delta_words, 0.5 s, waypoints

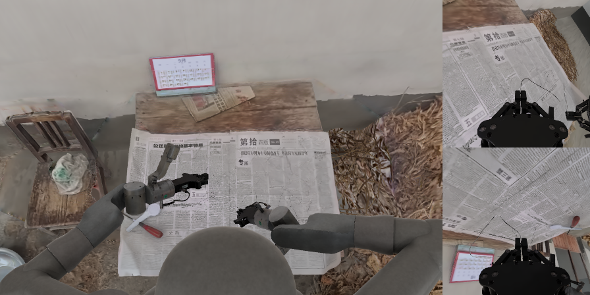R 53 1141 325, -41 84 36, -71 -5 -70, 2. L -65 1119 440, 75 48 45, 66 -54 -52, 1. Camera 1293, -1 90 44, 100 1 0

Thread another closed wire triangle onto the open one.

R left 68 up 26 near 34 tipaway 14 ccw 5 tipleft 10 close 2 L right 0 close 1
